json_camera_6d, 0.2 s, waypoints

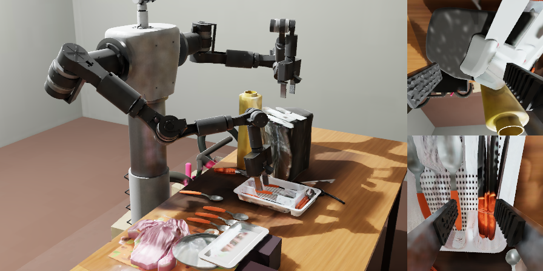R 227 191 1872, 17 94 28, -57 33 -75, 47. L 362 -184 2082, -1 94 33, -57 27 -78, 80. Camera 894, 0 -94 -34
{"right": {"position": [0.227, 0.191, 1.872], "rotation": [0.805, 0.031, -0.592, -0.567, 0.331, -0.754], "gripper": 0.047}, "left": {"position": [0.362, -0.184, 2.082], "rotation": [0.822, 0.200, -0.533, -0.569, 0.266, -0.778], "gripper": 0.080}}

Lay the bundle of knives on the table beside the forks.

{"right": {"position": [0.218, 0.195, 1.866], "rotation": [0.809, 0.027, -0.587, -0.568, 0.291, -0.770], "gripper": 0.047}, "left": {"position": [0.361, -0.182, 2.083], "rotation": [0.823, 0.200, -0.532, -0.569, 0.266, -0.778], "gripper": 0.080}}
